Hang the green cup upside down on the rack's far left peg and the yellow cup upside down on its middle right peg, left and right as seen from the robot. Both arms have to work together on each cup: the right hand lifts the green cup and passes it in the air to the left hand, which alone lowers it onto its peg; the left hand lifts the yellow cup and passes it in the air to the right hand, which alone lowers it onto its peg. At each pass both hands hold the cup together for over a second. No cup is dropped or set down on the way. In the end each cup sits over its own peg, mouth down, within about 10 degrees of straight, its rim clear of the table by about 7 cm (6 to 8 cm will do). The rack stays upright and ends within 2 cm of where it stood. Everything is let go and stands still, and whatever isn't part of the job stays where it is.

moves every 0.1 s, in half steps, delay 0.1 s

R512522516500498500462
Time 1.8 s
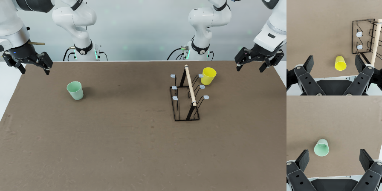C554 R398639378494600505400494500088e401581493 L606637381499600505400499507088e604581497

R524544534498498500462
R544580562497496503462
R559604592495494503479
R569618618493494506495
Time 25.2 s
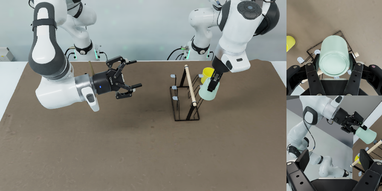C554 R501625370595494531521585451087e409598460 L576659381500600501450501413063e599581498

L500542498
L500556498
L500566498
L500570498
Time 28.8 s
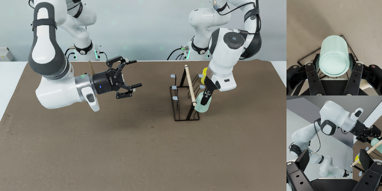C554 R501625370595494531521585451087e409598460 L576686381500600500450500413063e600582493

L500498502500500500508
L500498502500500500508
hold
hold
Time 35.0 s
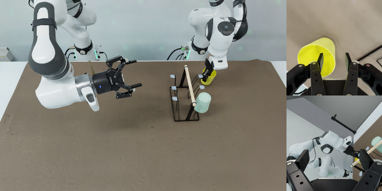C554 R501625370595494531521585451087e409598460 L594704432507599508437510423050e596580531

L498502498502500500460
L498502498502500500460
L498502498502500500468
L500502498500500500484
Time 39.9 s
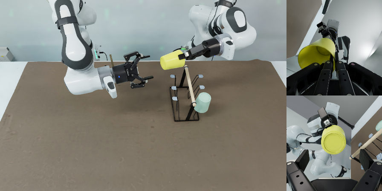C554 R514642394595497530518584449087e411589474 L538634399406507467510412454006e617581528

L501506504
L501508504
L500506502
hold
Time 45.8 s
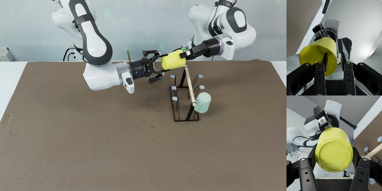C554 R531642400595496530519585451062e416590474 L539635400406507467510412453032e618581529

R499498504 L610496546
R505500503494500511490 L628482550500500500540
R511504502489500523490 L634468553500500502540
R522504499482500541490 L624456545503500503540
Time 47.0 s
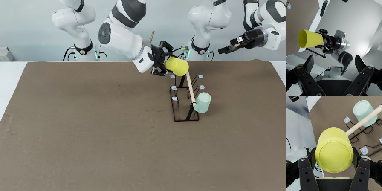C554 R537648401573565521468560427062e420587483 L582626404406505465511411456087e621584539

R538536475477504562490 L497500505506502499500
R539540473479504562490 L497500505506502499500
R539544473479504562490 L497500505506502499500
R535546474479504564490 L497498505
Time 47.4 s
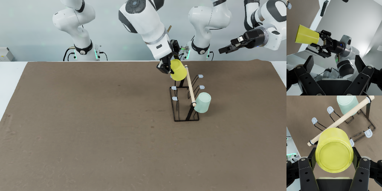C554 R539652401546588508451533419062e427589482 L583626405406506466511411455087e621584539

R531546475477506564490 L497496503
R529540475483506553490 L497496503
R528532478488506539490 L497498503
R522522479495506524490 L497498503
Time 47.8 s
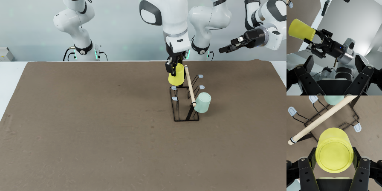C554 R541657400516599496445506417062e437596479 L583626405406507466511412453087e621584539

R514514479499506513490 L497498503
R508508482499506506490 L497498503
R506506489501506504490 L497498503
R505506495501506504490
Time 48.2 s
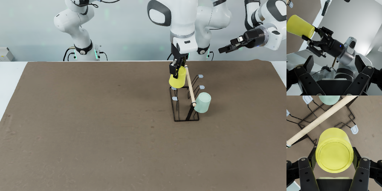C554 R543659398510599494445501417062e443601476 L582626405406507467510412453087e621584539

R505508497501504504490
R507508496
R509508496
R507506496
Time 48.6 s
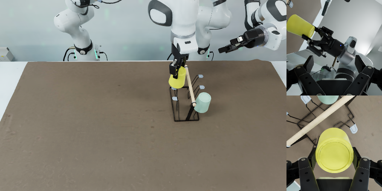C554 R543659398509599494443500418062e444602476 L582626405406507467510412453087e621584539

R503502497
hold
R496496501
R497496503
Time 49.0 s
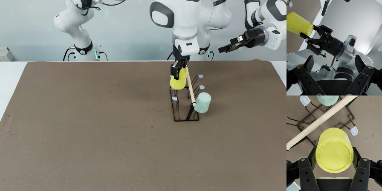C554 R544660397508599494443500418062e445603475 L582625405406507467510412454087e621584539

R497498503
R497498503
R497498503
R497498503
R497498503
R497498503
R497498503
R497498503
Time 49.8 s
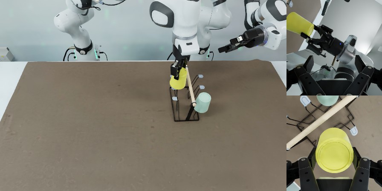C554 R544660397508599494443500418062e445603475 L582625405406507466511412453087e621584539

R497498503
R497500503
R497500503
R497502503
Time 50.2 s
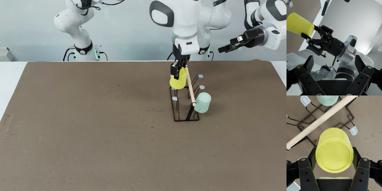C554 R544659397508599494443500418062e445603475 L582625405406507466511412453087e622584540

R497504503
R498502502
hold
hold
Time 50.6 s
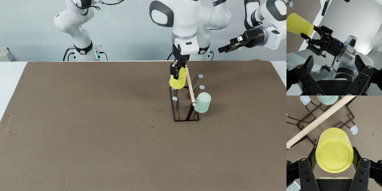C554 R544660398508600494443500418062e445603475 L582625405406507466511412453087e622584540

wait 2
R502512498
R502524498
R501542496
R501556496
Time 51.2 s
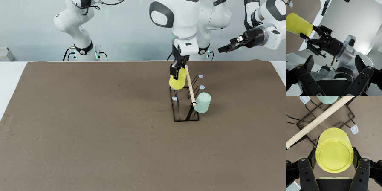C554 R543661398508600494443500418062e444602475 L582625405406507466511412453087e622584540

R499564494
R497566495
R495566495
R494564493
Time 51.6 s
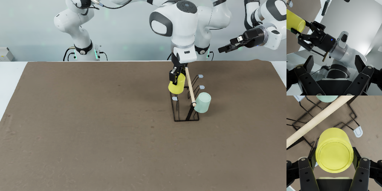C554 R544671398508600494443500418062e444602475 L582625405406507466511412453087e622584540

R494564493
R496562493
R496558493
R498554490
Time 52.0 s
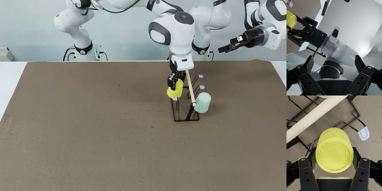C554 R543681398507600494443499418062e444602475 L582625405406507466511412453087e622584540

R498538490
R498524492
R498512492
R499506494
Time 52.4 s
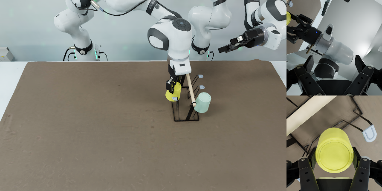C554 R542687398507600494443499418062e444602475 L582625405406507466511412453087e622584540

R498502492
R498500492
R498498492
R500496492
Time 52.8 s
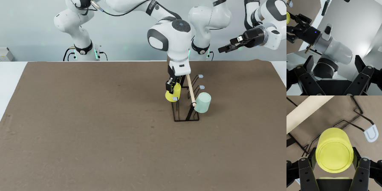C554 R542688398507600494443499418062e444602475 L582625405406507466511412453087e622584540

R500496492
R500496492
R501498494
hold
hold
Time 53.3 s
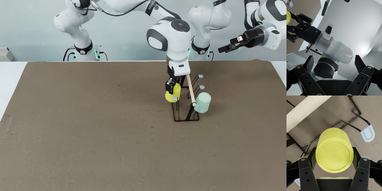C554 R542687397508599494443499418062e444602475 L582625405406507466511412453087e622584540

hold
hold
hold
hold
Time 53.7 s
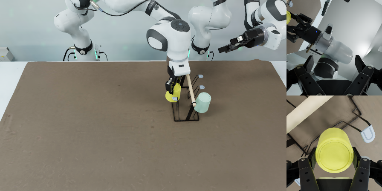C554 R542687397508599494443500418062e443602475 L582625405406507466511412453087e622584540

hold
hold
R500500498500500500514
R500500498500500500509
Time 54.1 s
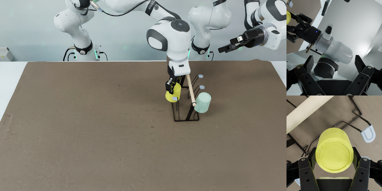C554 R542687397508599494443500418062e443602475 L582625405406507466511412453087e622584540

R500500500500500500509
R500500500500500500505
hold
hold
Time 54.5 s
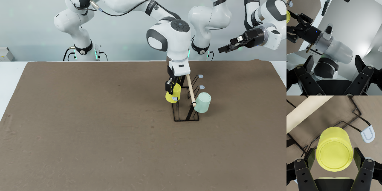C554 R542687397508599494443500418071e443602475 L582625405406507466511412453087e622584540

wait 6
R500494500
R500486500
R500472500
R500460500
R500452500
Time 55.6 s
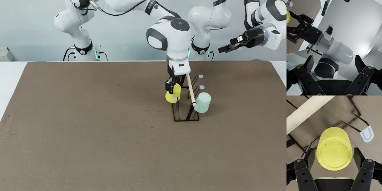C554 R542686397509599493443500418071e443602475 L582625405406507466511412453087e622584540

R500448502
R500412500502500502517
R500376500502500502517
R488362511502500502516
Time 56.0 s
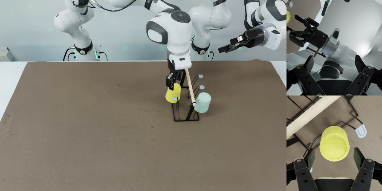C554 R542677397509599493443499418077e442600476 L582625405406507466511412454087e622584540

R476362522
R461394535
R450424544
R449456546
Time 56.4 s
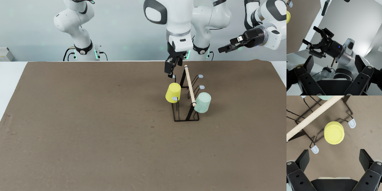C554 R538657400509599492443499418087e438596480 L582625405406507466511412454087e622584540

R449478546
R461494537
R477500526
R489504515
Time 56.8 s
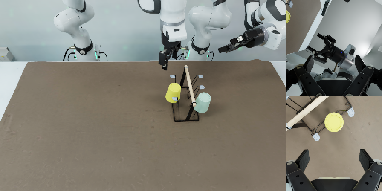C554 R532652405508599492443498418087e433591484 L582625405406507466511412454087e622584540

R498504509
R501504506
R503502503
R505500503
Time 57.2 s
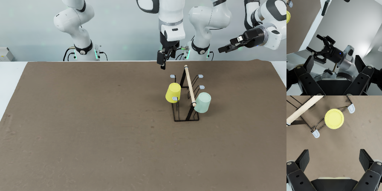C554 R531652406507599493443498418087e432590485 L582625405406507466511412454087e622584540

R505500503
R505498505
R503498505
R503500503
hold
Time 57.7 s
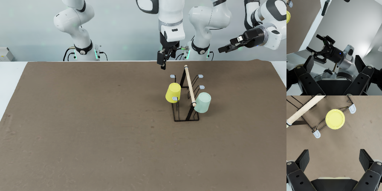C554 R531652406508599494443499418087e432590485 L582625405406507466511412454087e622584540

hold
hold
hold
hold
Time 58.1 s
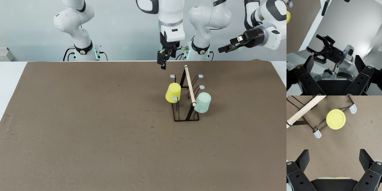C554 R531652406508599494443500418087e432590485 L582625405406507466511412454087e622584540

hold
hold
hold
hold
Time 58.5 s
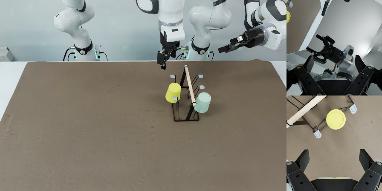C554 R531652406509599494443500418087e432590485 L582625405406507466511412454087e622584540

hold
hold
hold
hold
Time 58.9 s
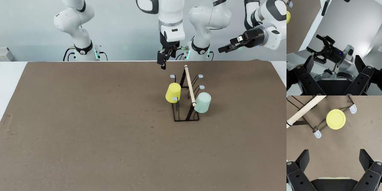C554 R531652406509599494443500418087e432590485 L582625405406507466511412454087e622584540

done
